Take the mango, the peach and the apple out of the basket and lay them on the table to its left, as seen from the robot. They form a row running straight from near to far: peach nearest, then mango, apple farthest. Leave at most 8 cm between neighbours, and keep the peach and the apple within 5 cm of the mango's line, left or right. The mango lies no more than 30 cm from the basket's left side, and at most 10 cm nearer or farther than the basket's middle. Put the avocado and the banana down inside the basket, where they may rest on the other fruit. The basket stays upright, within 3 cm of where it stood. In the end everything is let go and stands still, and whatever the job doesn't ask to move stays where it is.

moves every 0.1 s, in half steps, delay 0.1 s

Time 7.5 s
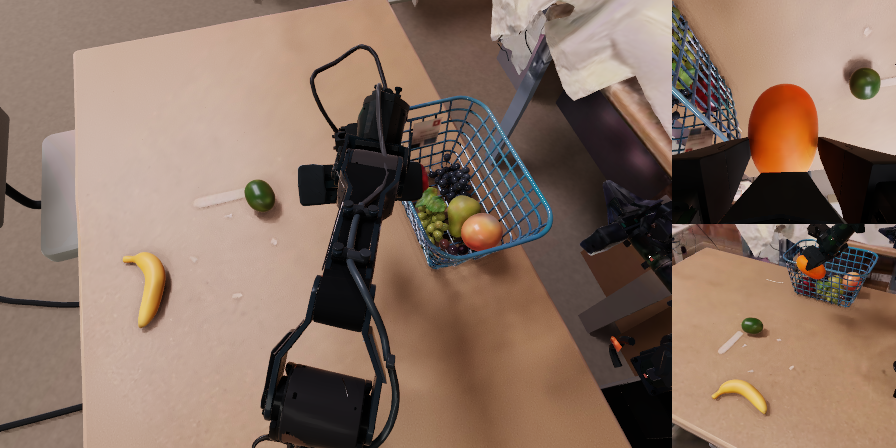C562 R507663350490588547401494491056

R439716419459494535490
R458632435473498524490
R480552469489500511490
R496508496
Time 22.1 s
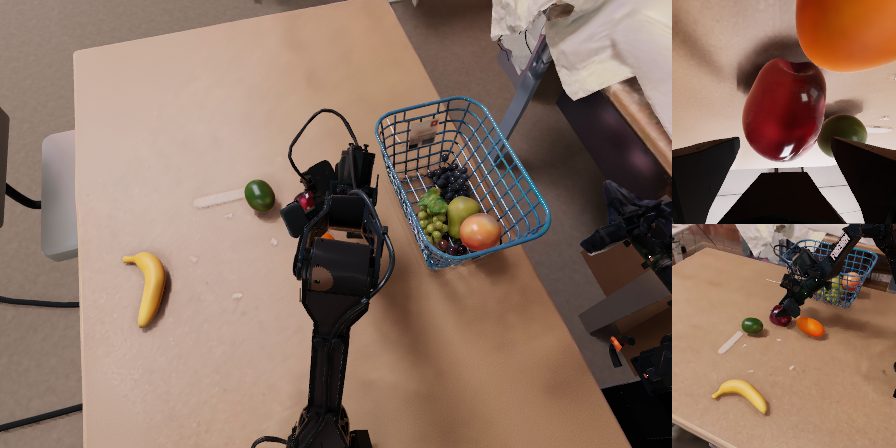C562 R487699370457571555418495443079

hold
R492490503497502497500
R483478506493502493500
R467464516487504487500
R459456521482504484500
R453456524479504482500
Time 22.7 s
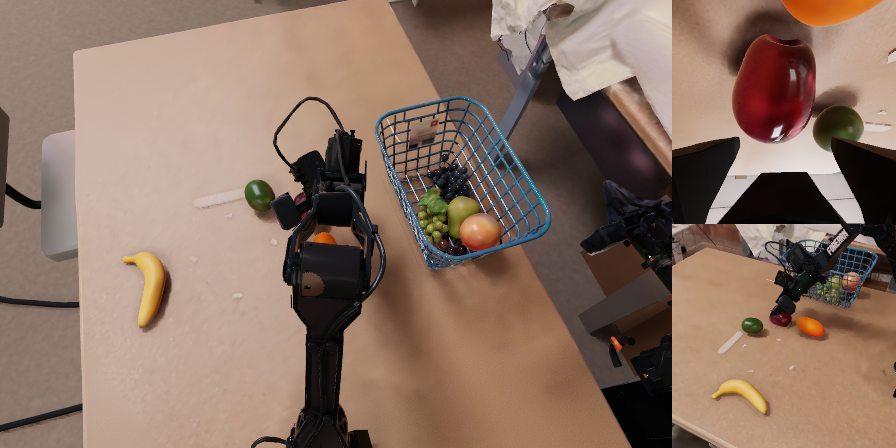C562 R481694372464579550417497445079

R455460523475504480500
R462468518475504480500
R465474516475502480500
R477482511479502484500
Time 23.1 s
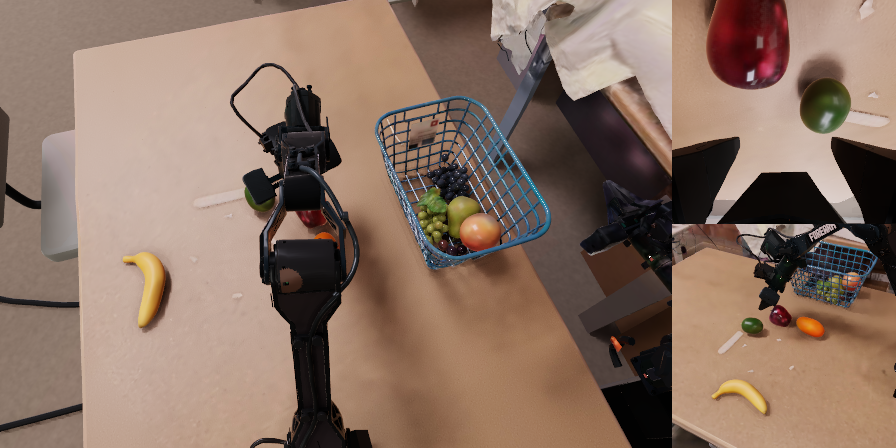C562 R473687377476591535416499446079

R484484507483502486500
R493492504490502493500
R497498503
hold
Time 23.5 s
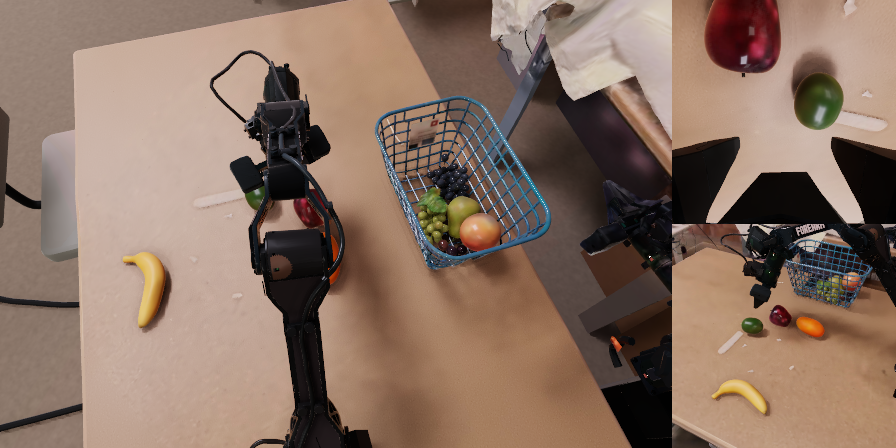C562 R471686378482594528415500447079

hold
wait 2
R477518491493502493500
R434554473477504480500
R421564466476504476500
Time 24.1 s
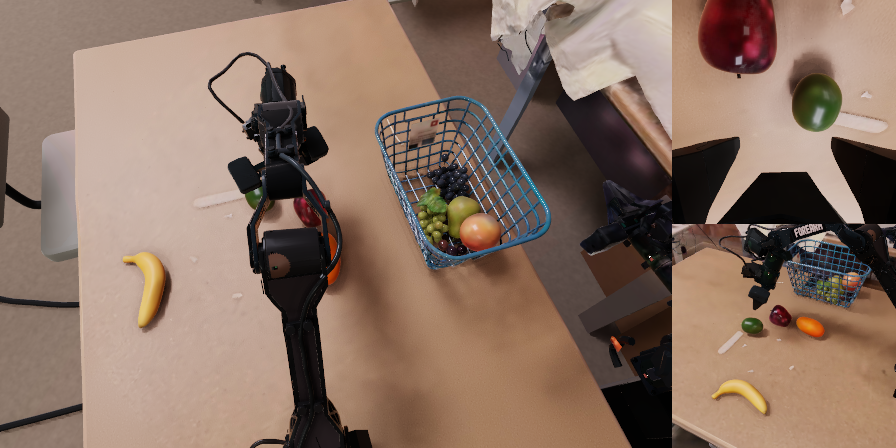C562 R468688377485596525415500448079

R456536479487502484500
R492508497
R504496504
hold
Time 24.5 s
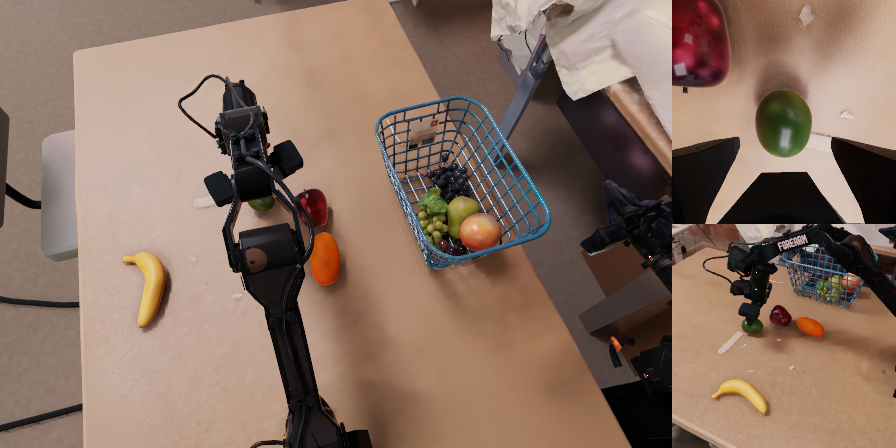C562 R461695373495599516414504449079

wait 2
R499508501
R497520506
R499528507
R497528506
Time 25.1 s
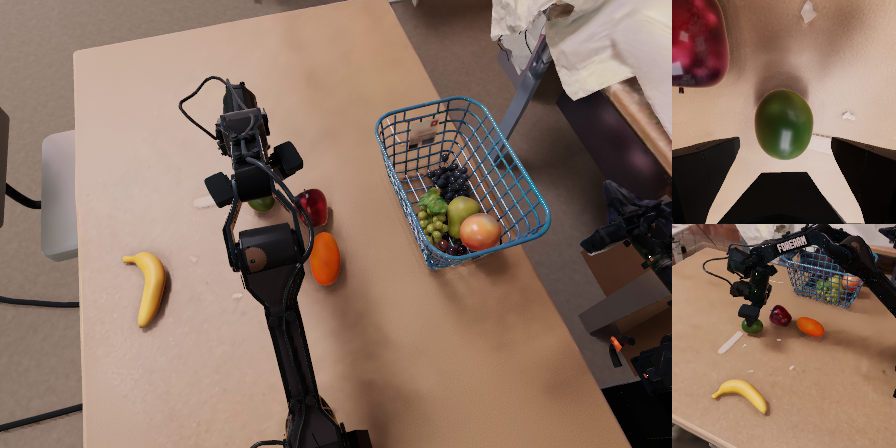C562 R460698373495599516414504449079

R497528506
R500528506
R499522504
R500518503
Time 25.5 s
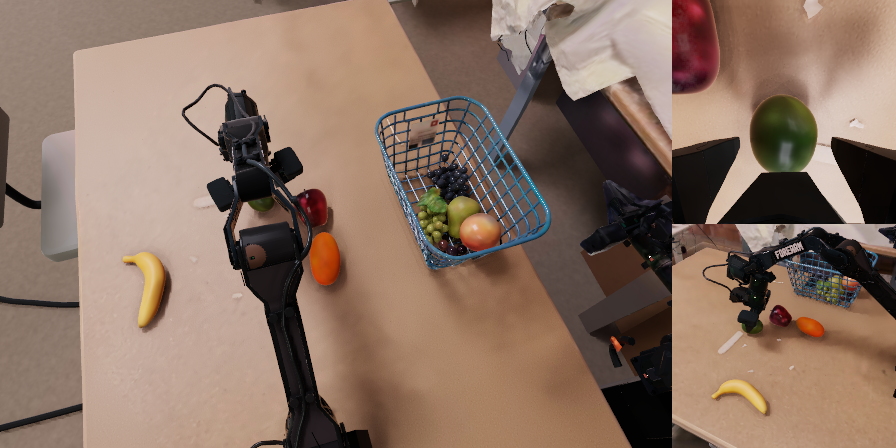C562 R460703374495599516414504449079

R500508503500502500460
R500506500500502500460
R500502500500500500460
R500500500500500500460
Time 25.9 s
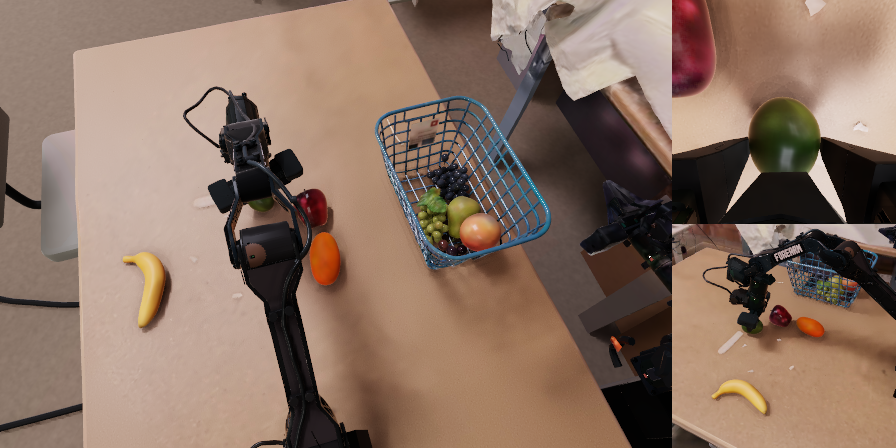C562 R460704375495599516414504449058

R501500501500500500460
R500500500500500500460
R511486500503506503490
R520472497504512507490
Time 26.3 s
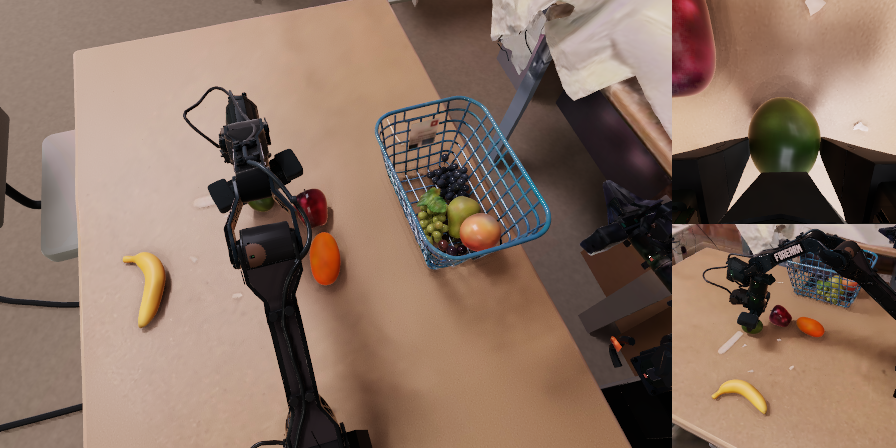C562 R460704374495599516414504449058

R544448496508520511490
R561432496510528516490
R574426494510532516490
R581426493508532517490
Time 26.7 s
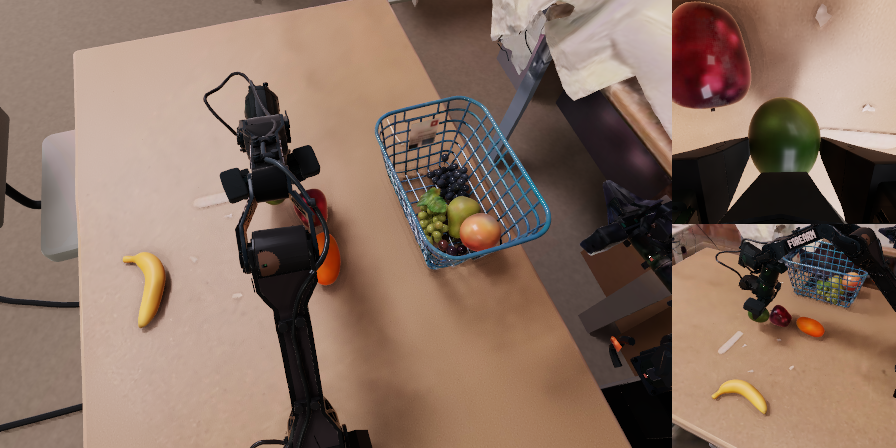C562 R471691374490597524406499466058

R586426496507532518490
R588428497508532520490
R591430497508532520490
R591432497507532518490
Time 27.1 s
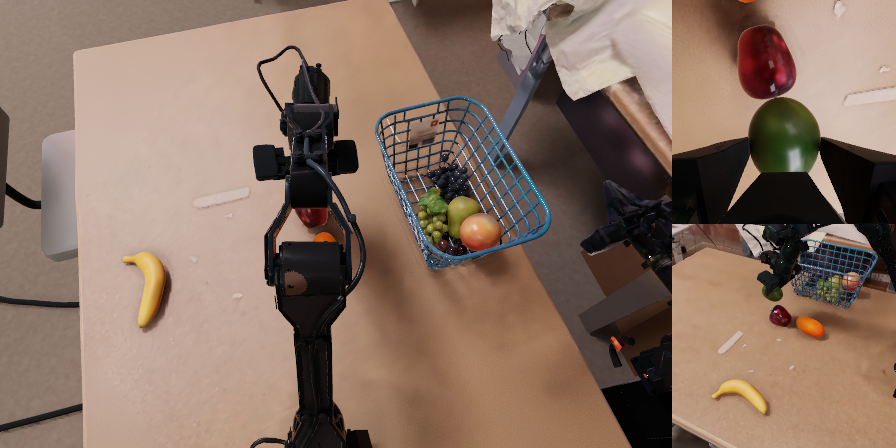C562 R489677374484593533402488487058

R592434499506532520490
R592434502506532520490
R592436502504532521490
R592436502504532521490
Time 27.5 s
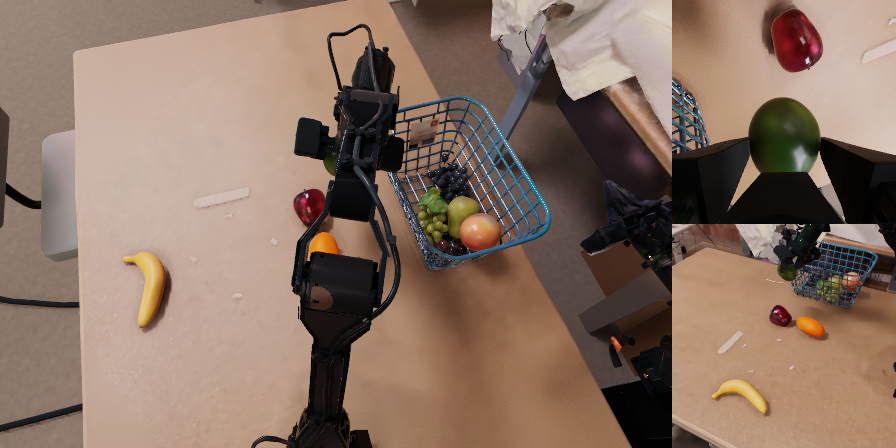C562 R508664374481590540404475509058

R591438503504532521490
R589442504504532521490
R586444504504532521490
R585444506504532521490
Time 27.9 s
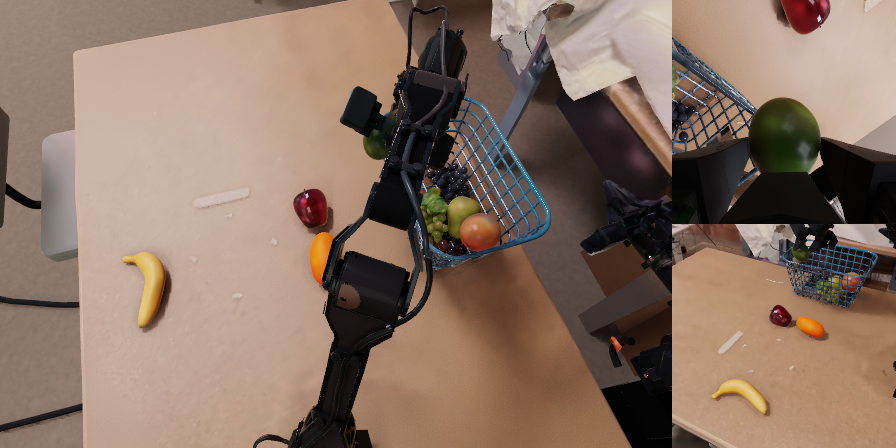C562 R526652375478585547413461530058

R571452506503526520490
R559460506503522517490
R530480504501512510490
R510492501
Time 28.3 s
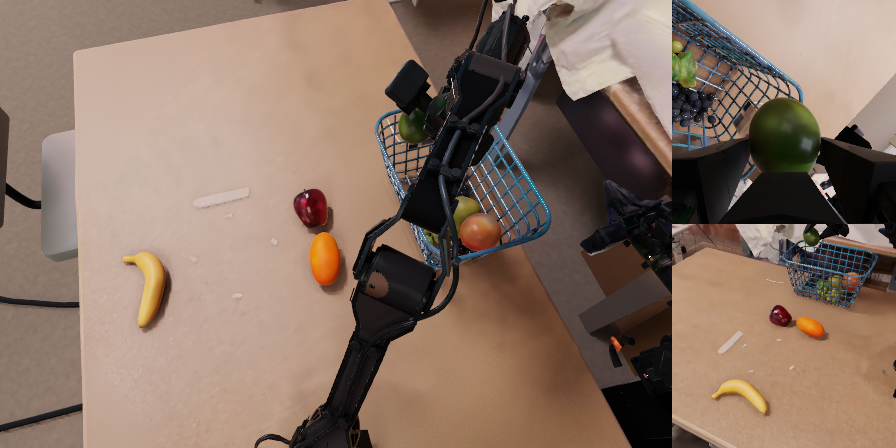C562 R538644376477582553424451542058

hold
hold
hold
hold
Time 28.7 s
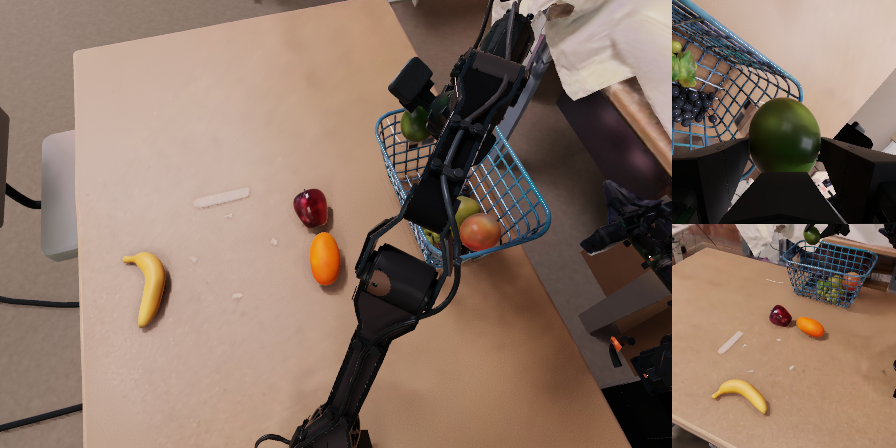C562 R538644376476582552424451542058

R507528510497504500490
R523600534487516501490
R534686554476530504490
R534738554470538507490
R524726535475536506490
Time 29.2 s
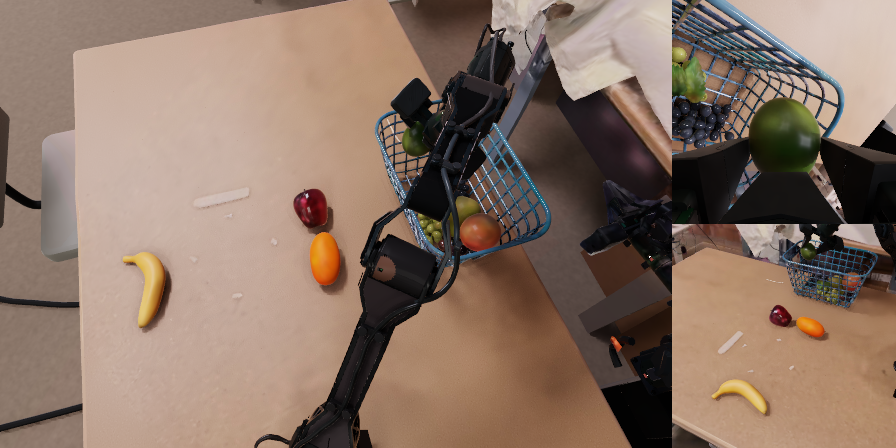C562 R543675384483588544433457561058

R513656516483524503490
R504568504493510501490
R501510501
R501496501
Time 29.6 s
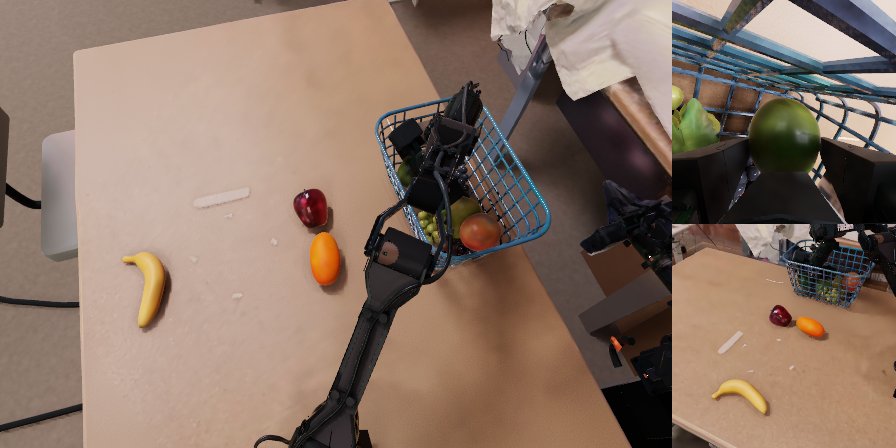C562 R545696385486591539441461571058

hold
hold
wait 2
R500510503
R499520507
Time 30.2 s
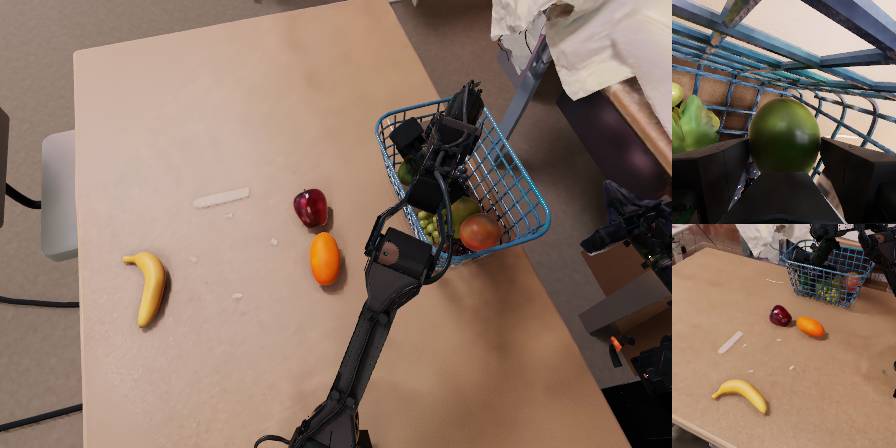C562 R545696385486591539441461571058

R500526506
R500526506
R499520504
R500518503
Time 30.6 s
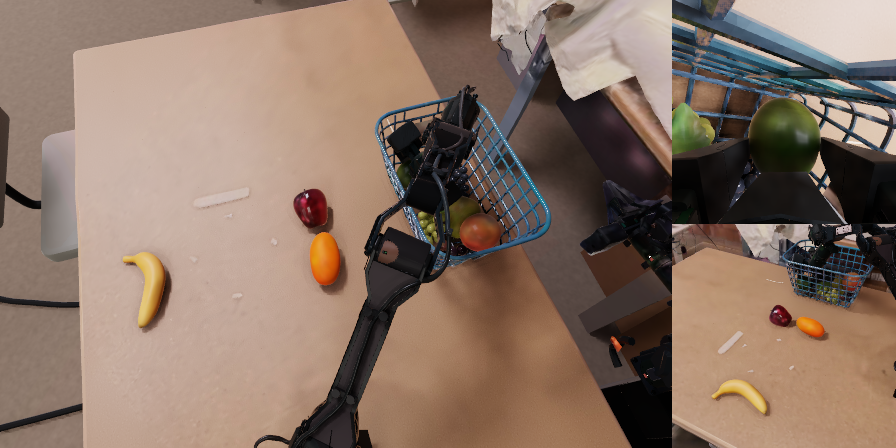C562 R544700386486591539440461570058

R501510501500500500515
R501504501500500500515
R500500500500500500514
hold
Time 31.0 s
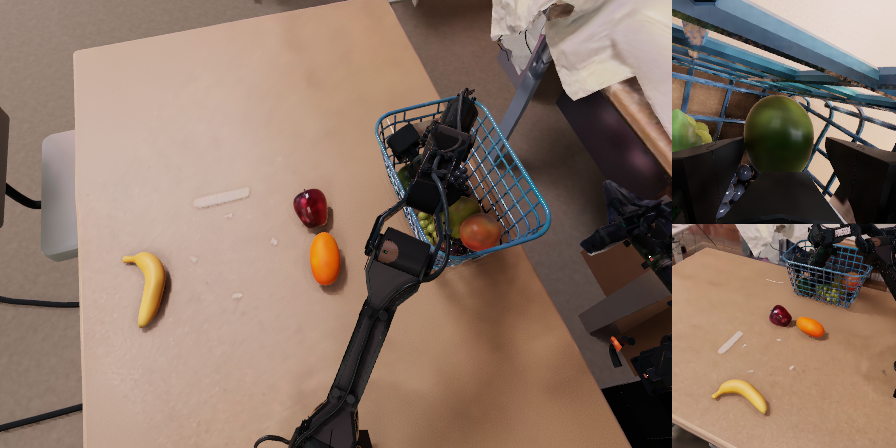C562 R544701387486591539440461570071

hold
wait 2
R507486496499498496500
R508470492496496490500
R517446480494492483500
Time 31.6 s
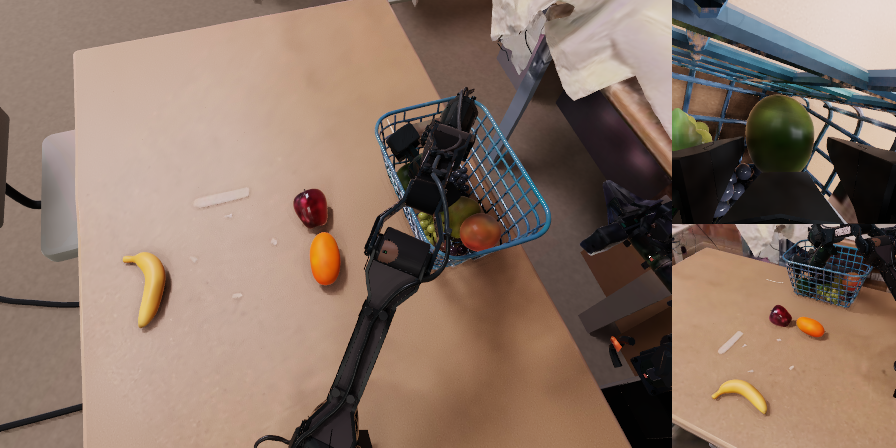C562 R544700386487592538440462570072

R521432473492486477500
R530428462489482475508
R534428455487480476508
R541434448487478476505
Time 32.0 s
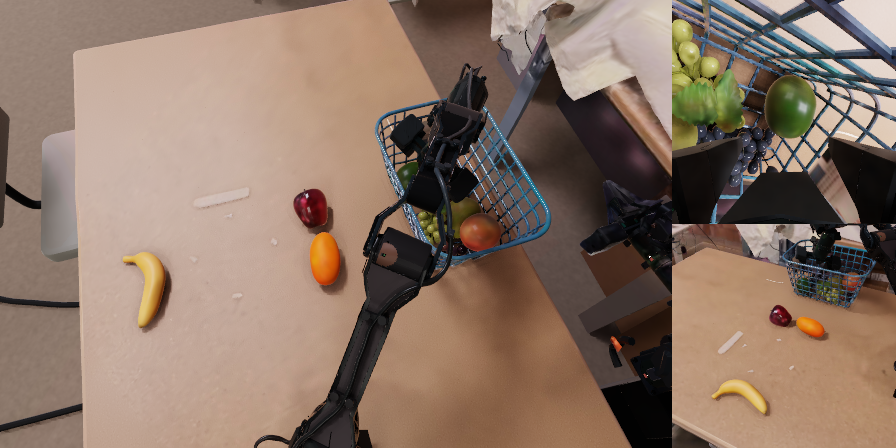C562 R550685379499595530426478564079

R545438443489476477500
R541450448490480482500
R537462455492484486500
R521482476496492493500
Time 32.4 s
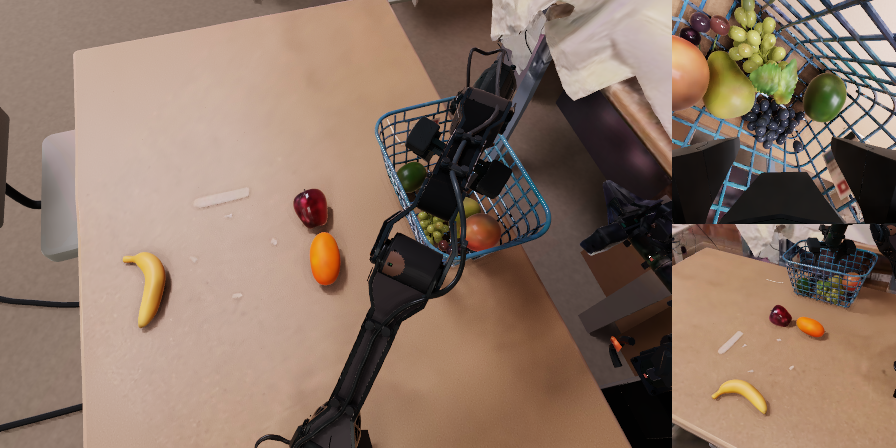C562 R558675369506597524416492554080

R506494492
hold
hold
hold
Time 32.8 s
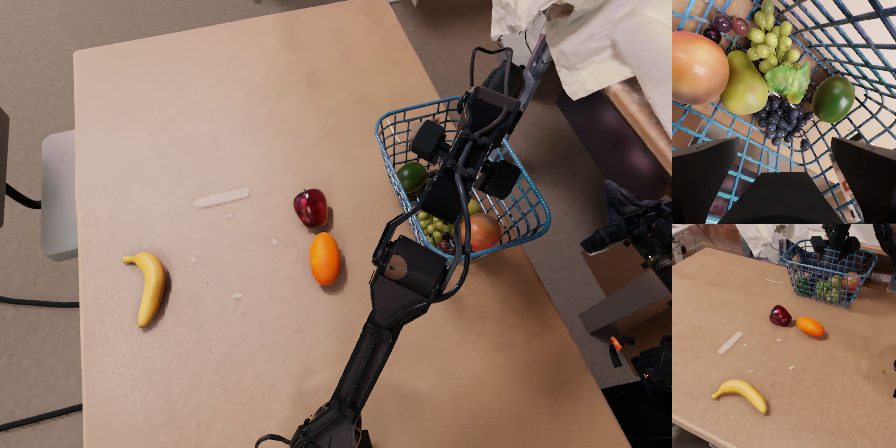C562 R559674368507597524415493552080

hold
R508508489494496494500
R527524462479486479500
R550542425462476465500
R557548404452468458500
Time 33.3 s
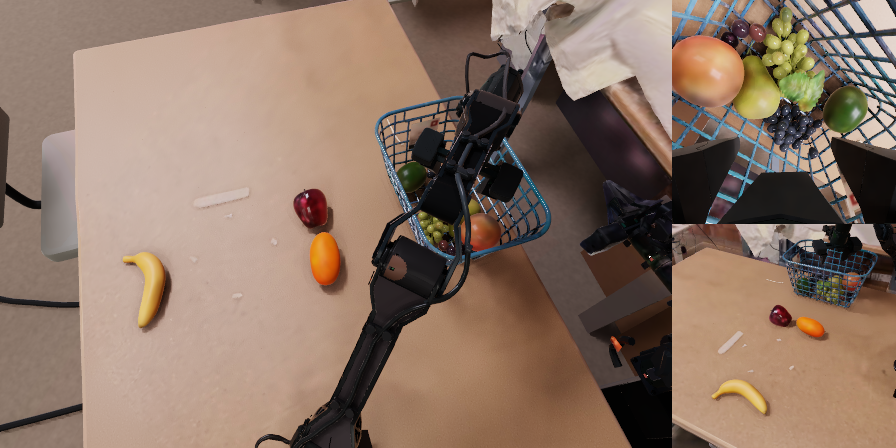C562 R563678361517598513411510544080

R550538402452468463500
R533522431465478476500
R514508469484490490500
R501502493
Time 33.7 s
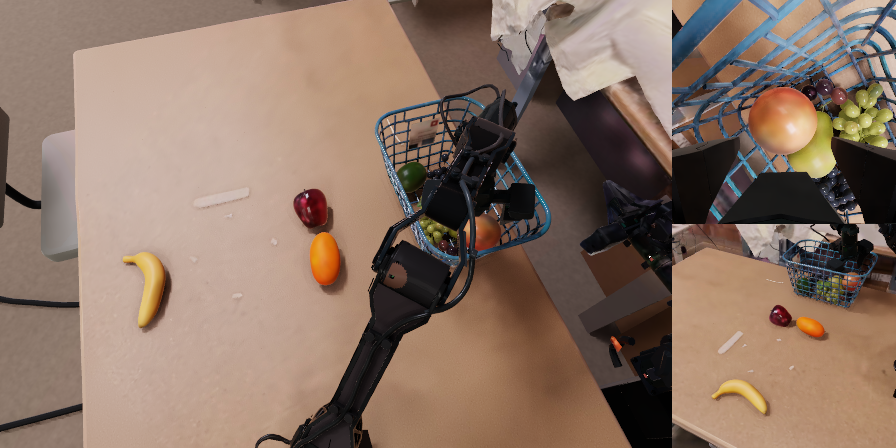C562 R570684347534594494409534523080

hold
hold
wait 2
R504512499
R510520499
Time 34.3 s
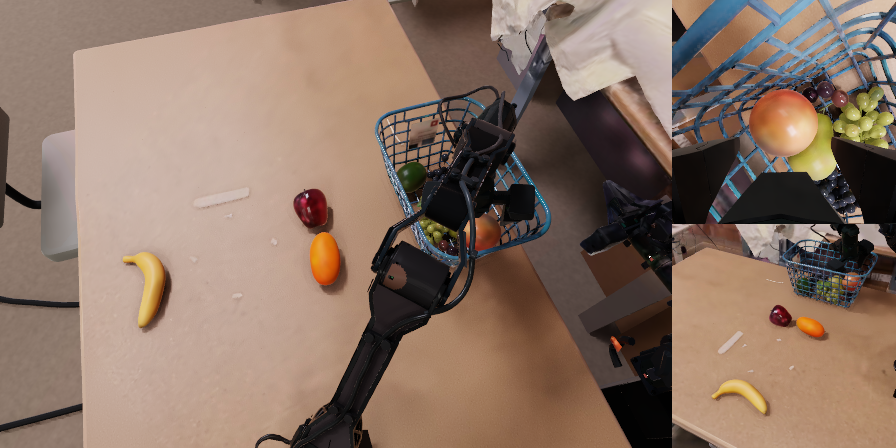C562 R569684348533594495409534523080

R510528499
R510526501
R510526501499498501500
R508528500
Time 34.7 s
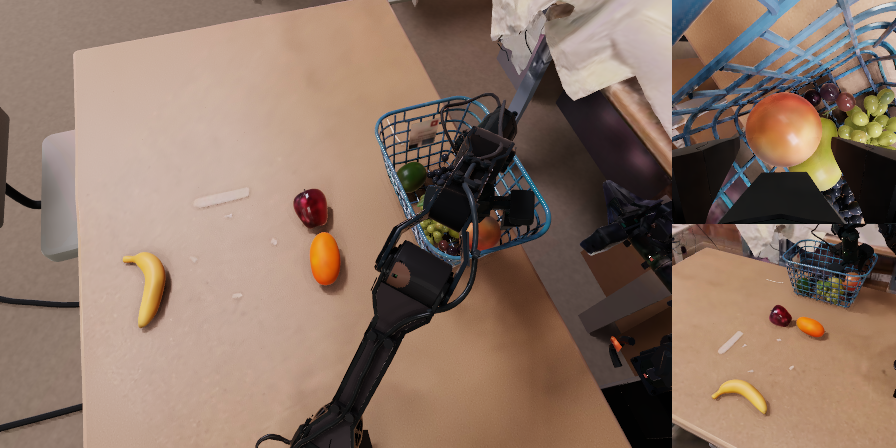C562 R571689348533594494409534523080

R510522499
R506518500
R503510500500498500460
R501506499500500500460
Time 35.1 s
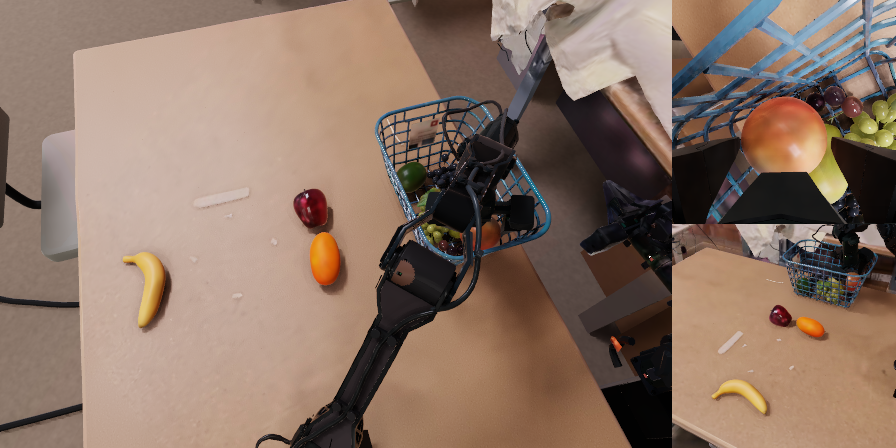C562 R573693348533594495408533523075

R501500499500500500460
R500502500500500500460
R500500500500500500460
R499502499500500500460
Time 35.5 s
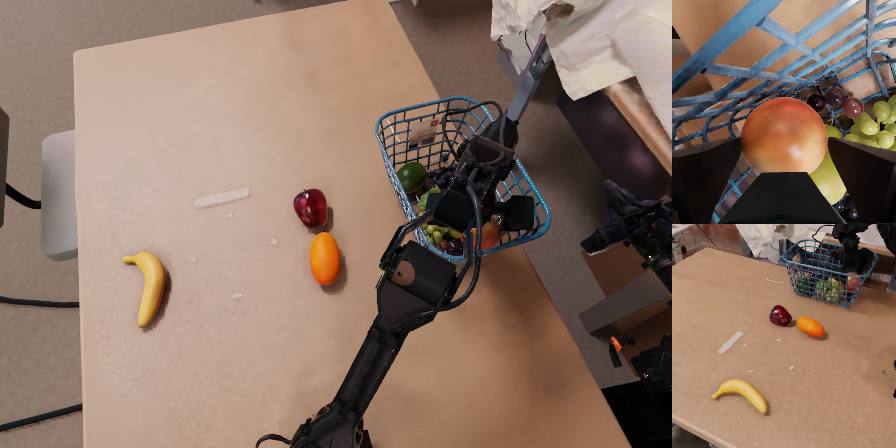C562 R573693348533594495408533522074

R496482499500500503490
R493460496
R483428491506496503490
R472408486508492503490
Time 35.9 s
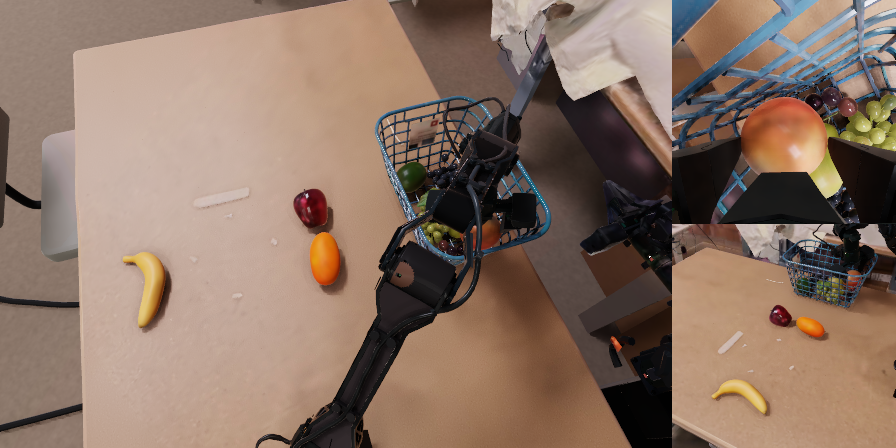C562 R571686346532595495408532522074

R456406476511486497490
R443410466514484492490
R434422459518480487490
R429426455521478484490
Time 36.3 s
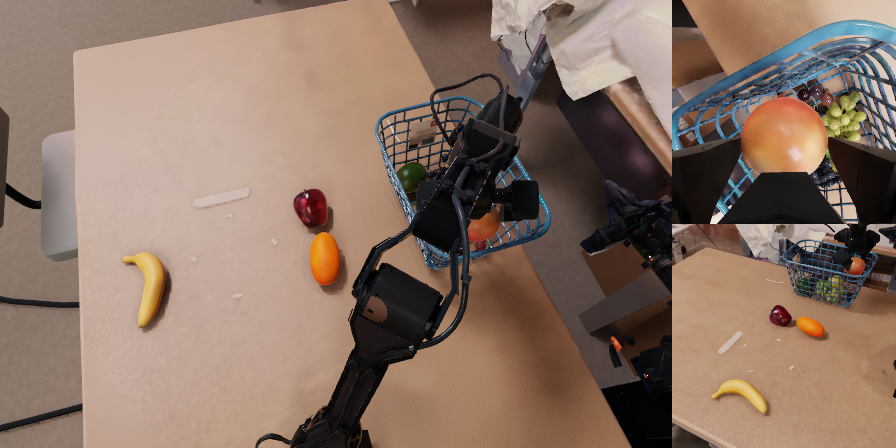C562 R561667340535593509407534516074

R422432453521476482490
R421434452521476479490
R419436450523476477490
R419438450521476476490
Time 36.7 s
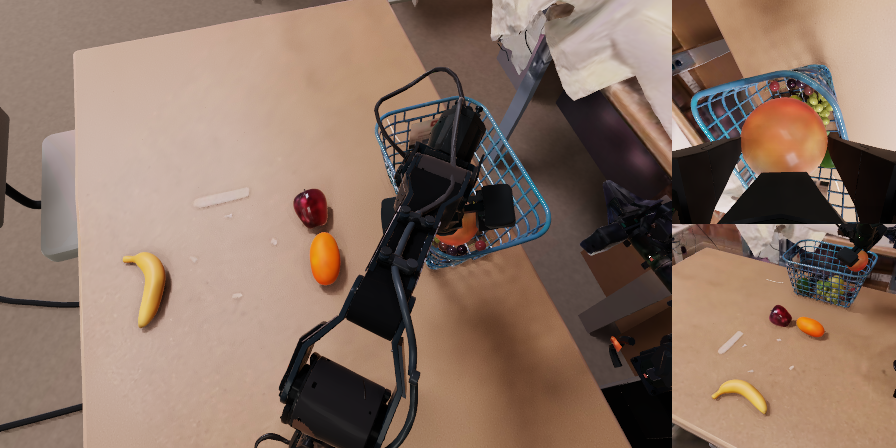C562 R545654331544585529411545506074

R431446459517480480490
R442454465514484483490
R472474480508492492490
R490490493
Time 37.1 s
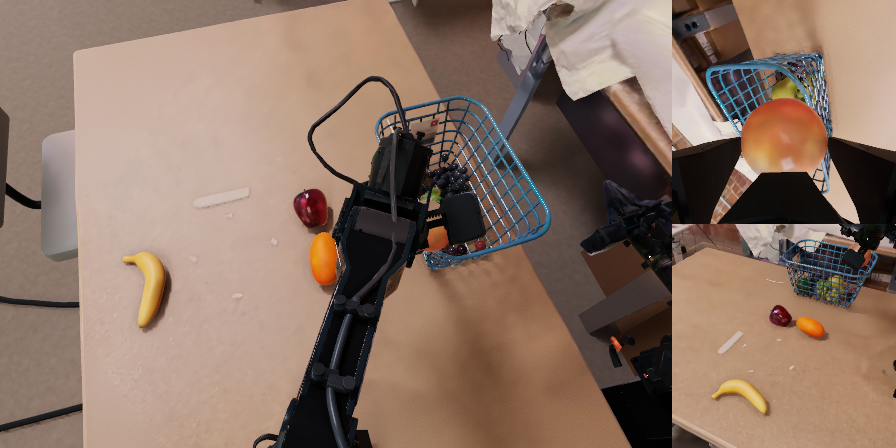C562 R533645324550576543416554501074

hold
hold
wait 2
R482534507496498504490
R431622513479490516490
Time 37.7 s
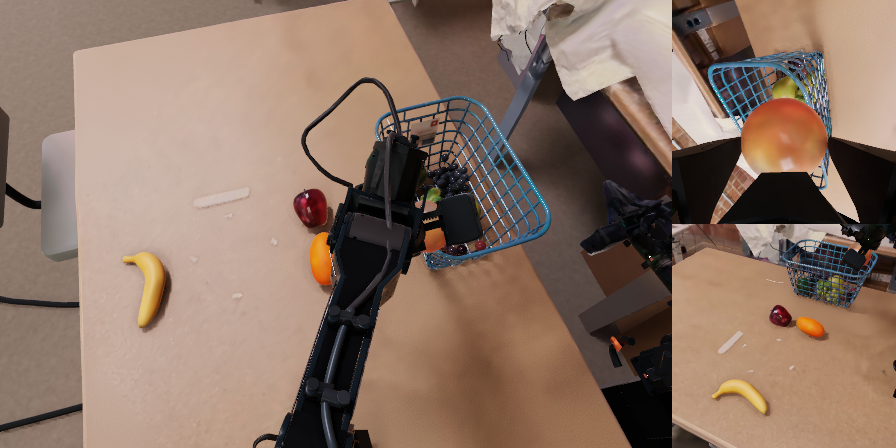C562 R532646324549576542416554500074

R374714493458484525490
R347750446445482527490
R366716405448484518490
R418638412463490508490
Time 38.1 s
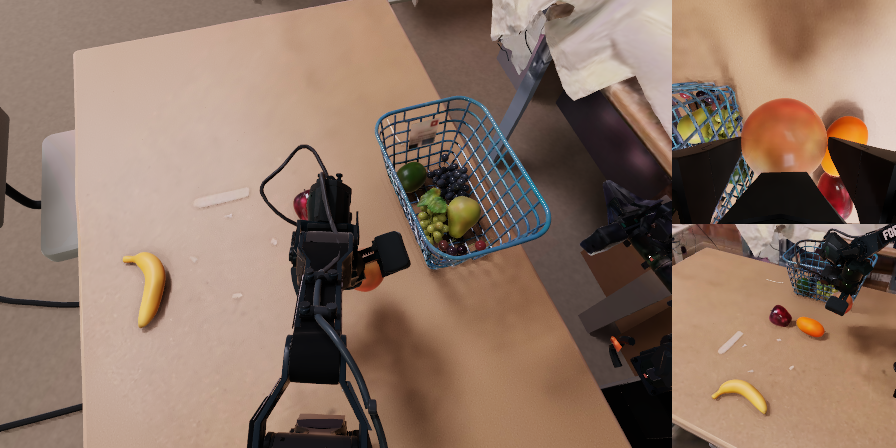C562 R506689315532593519410536476074

R469556458484496501490
R496512490
hold
hold
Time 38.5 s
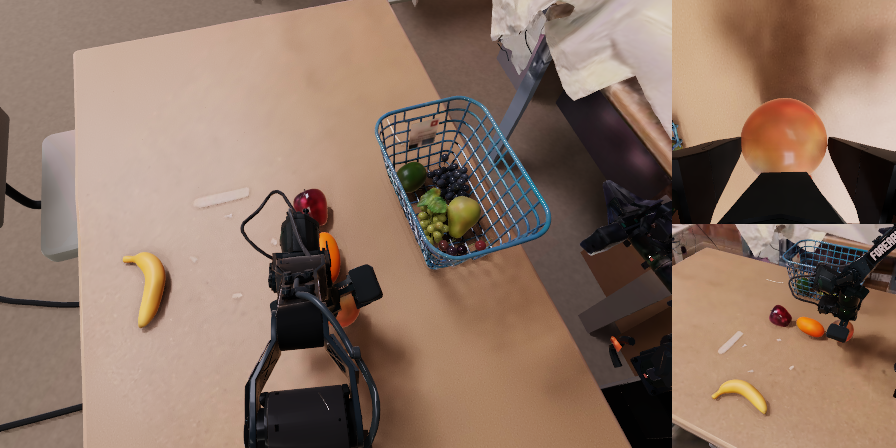C562 R502696310531594513410533472074

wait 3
R500510500
R500522500
R500524500
R500518500
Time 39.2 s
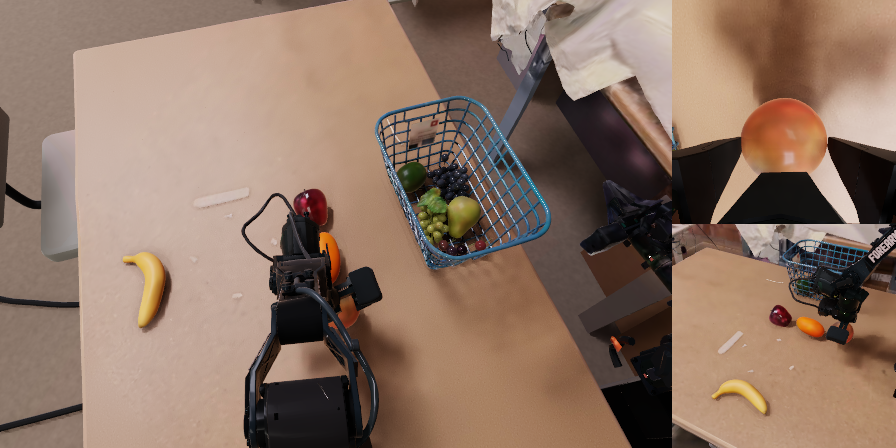C562 R502699309531594513410533472074

R499510499500500500514
R499502501500500500508
R500500503500500500507
hold
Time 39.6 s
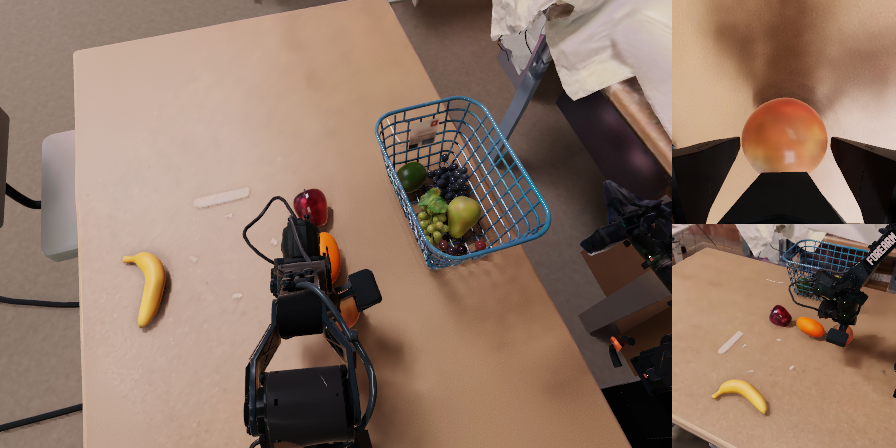C562 R503700309531594513410534472080

hold
hold
R490488504499502501500
R482476510497502503500
R463460523496504507500
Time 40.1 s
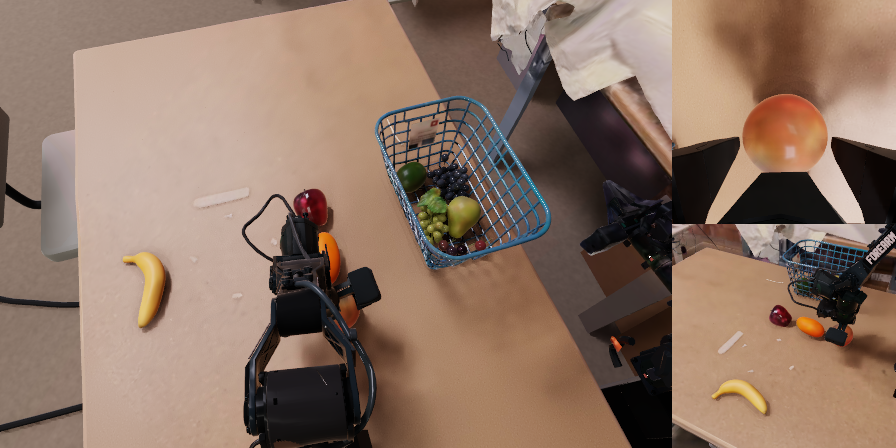C562 R501698310531594511410533472080

R452450525492508508500
R438444534489512511482
R432446537487514513482
R428446541490512513489
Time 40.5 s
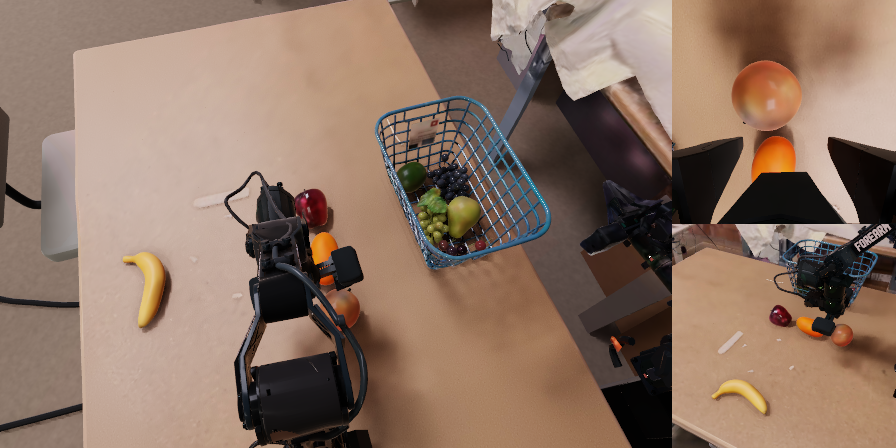C562 R490688317525597503406525477063

R428446535487512513500
R439454530490510510500
R450462524492510508500
R475482514496506504500
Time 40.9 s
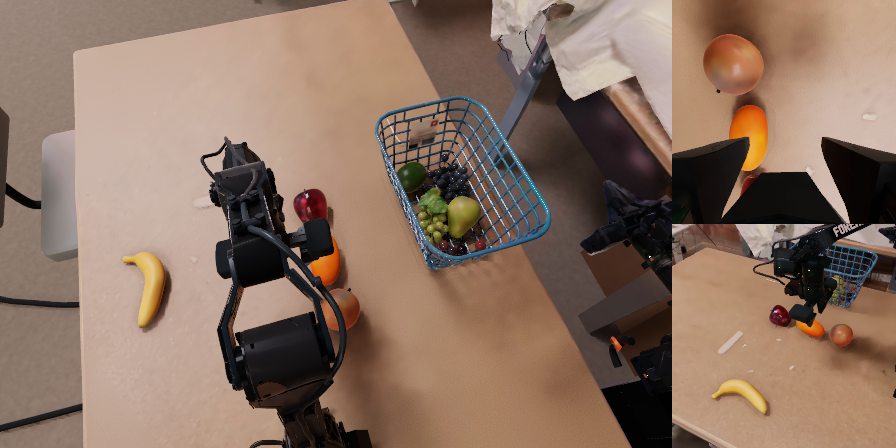C562 R478679324518598495403517483062

R492492506
hold
hold
hold
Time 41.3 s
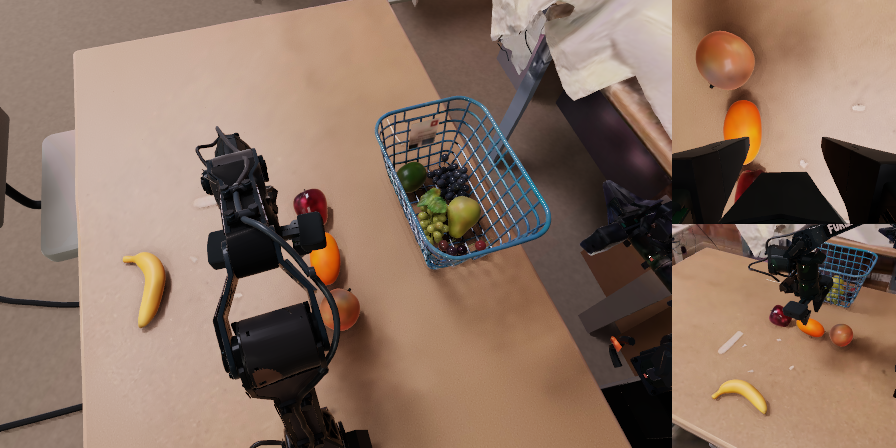C562 R477678324517598494403516484062

R484504507
R439516524503502506500
R377530541506502511500
R325544542506506514500
R289560524504506516500
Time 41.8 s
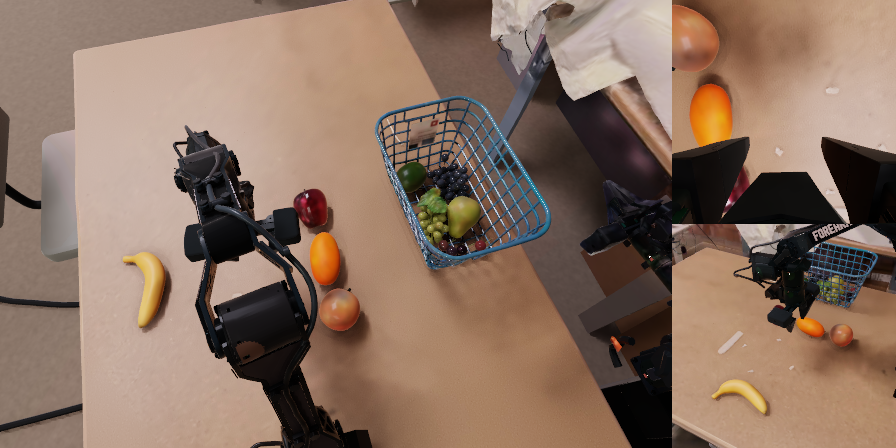C562 R456684331512599496402511486062

R278570498503506517500
R295574473500506514500
R332562459499506513500
R397540467499504507500
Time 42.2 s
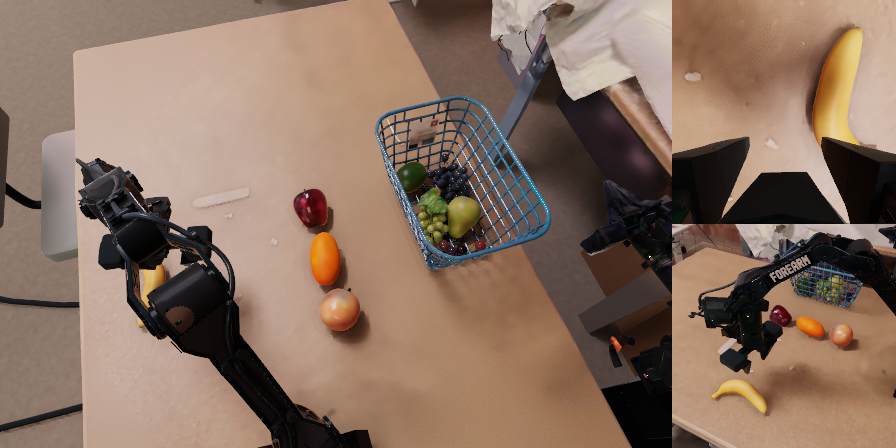C562 R416698327503600497400503491062

R459518487
R493504499
hold
hold
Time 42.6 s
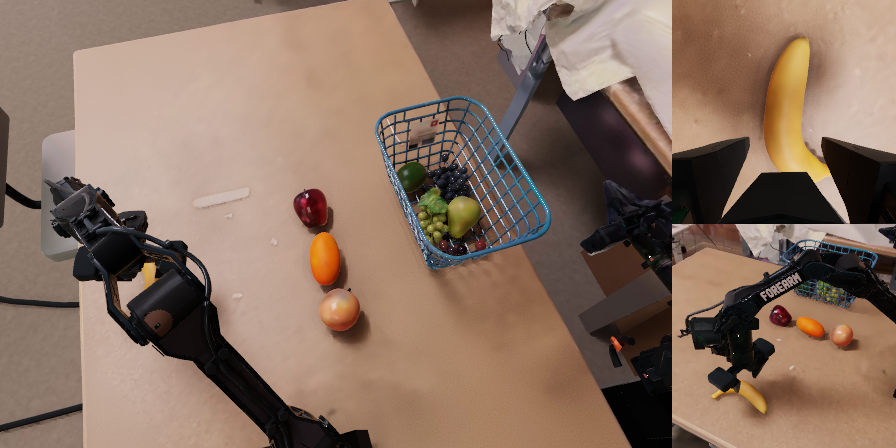C562 R411701326502600496400502492062

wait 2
R497510500
R500522500
R501530499
R501532499
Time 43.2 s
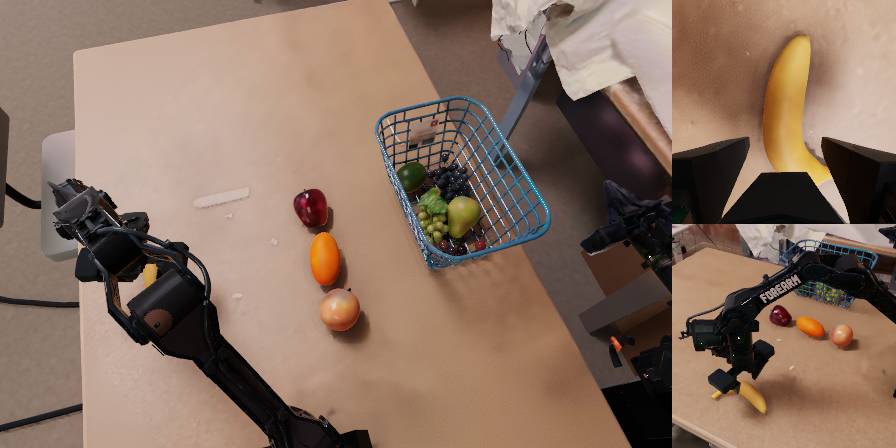C562 R411704326502600496400502492062

R499526499
R500520500
R500510500500500500460
R501504499500500500460
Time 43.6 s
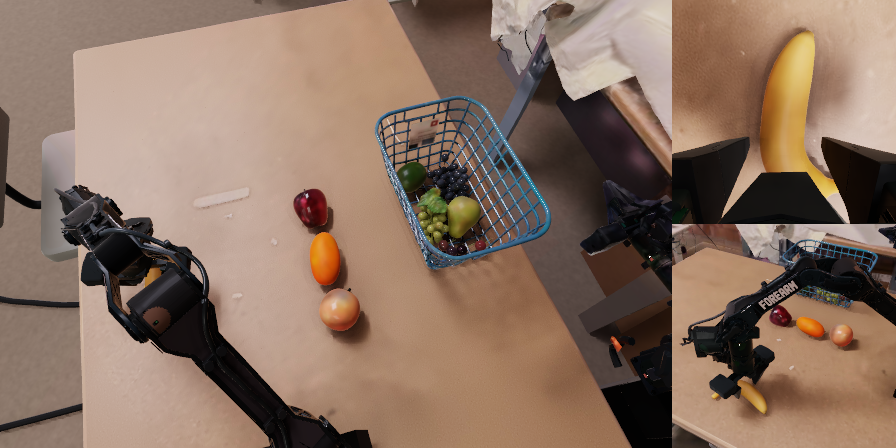C562 R411707326502600496400502492056

R501502499500500500460
R501502499500500500463
R499502499500500500464
R500500497500500500464
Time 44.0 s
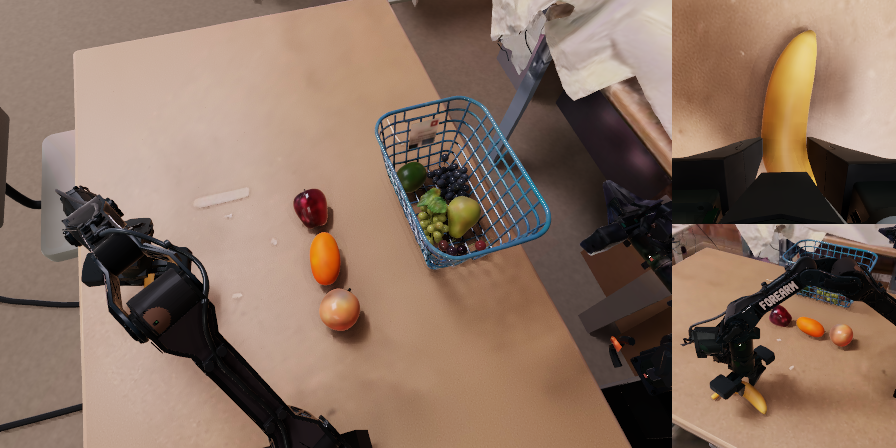C562 R411708326502600497400501492037

R516486501503500500490
R531472503506500500490
R559452511507500499490
R581438518510498499490
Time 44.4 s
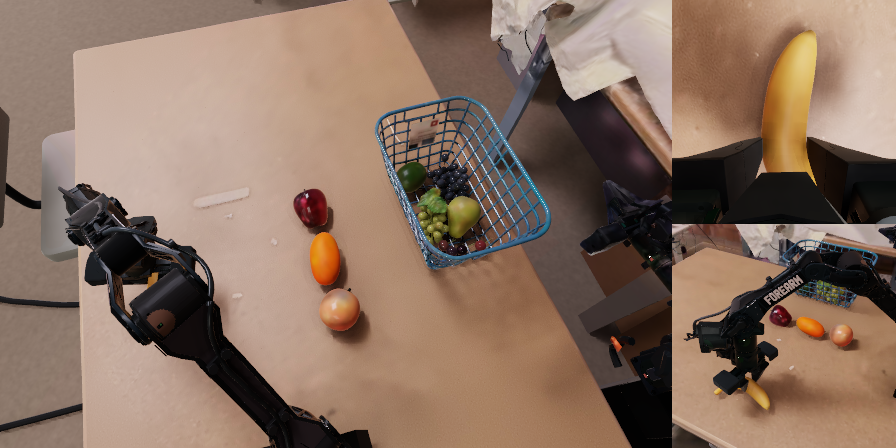C562 R417702326502600499400502492036

R593432523511498500490
R596432523511498500490
R598432524508500500490
R599432523508500500490
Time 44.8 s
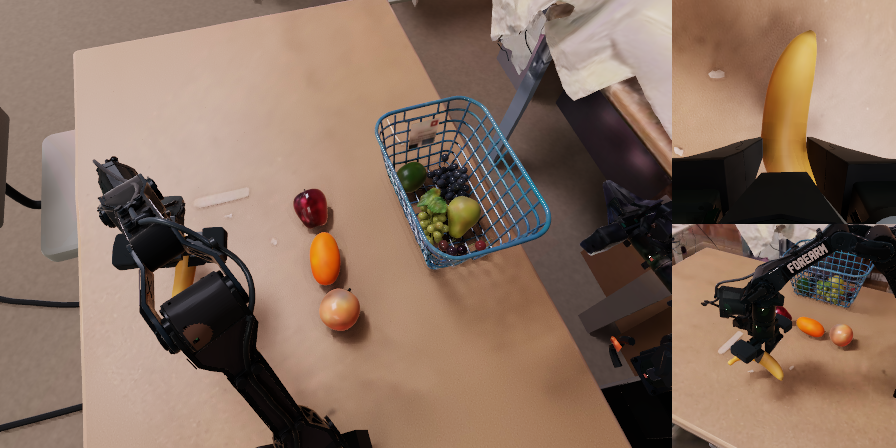C562 R436688331502600507400502491036

R600436521507498499490
R599434526510498499490
R600434524508498500490
R600434524508498500490
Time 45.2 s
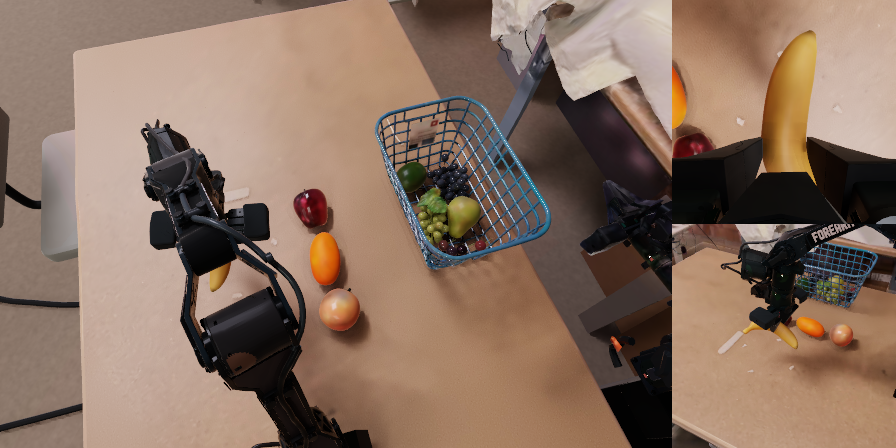C562 R455675336502599513401503490036

R599436523508498500490
R599436523508498500490
R598434524510498499490
R598432524510498499490
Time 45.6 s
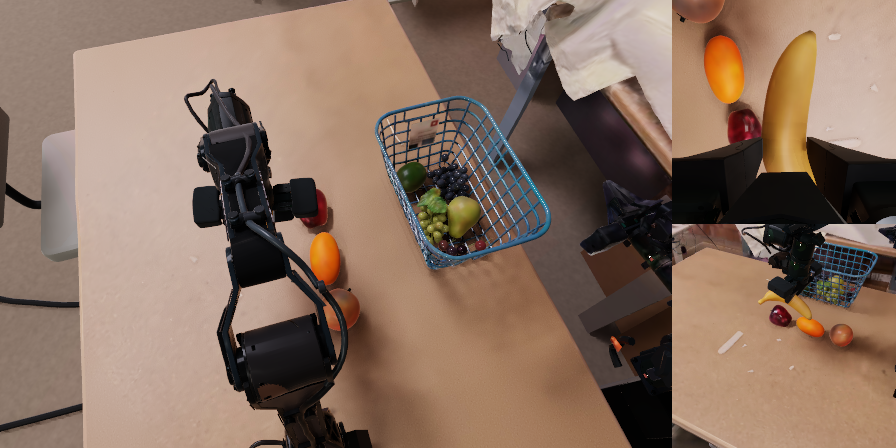C562 R475662340501598518401503489036

R599432523508498500490
R598434521508498500490
R599434523508498500490
R599434523510498499490
